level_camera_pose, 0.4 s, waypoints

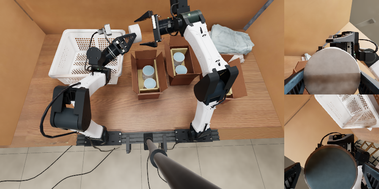R -11 454 449, -96 29 -1, 21 68 -70, 90. L -43 457 436, 80 -27 53, 20 -72 -67, 72. Camera 790, 0 94 34, 100 0 0
R497614362404529499521568430090 L489614359580473553520428433072

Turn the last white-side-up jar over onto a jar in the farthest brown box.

R498613362404529499521569431049 L489615359580473553521428433031
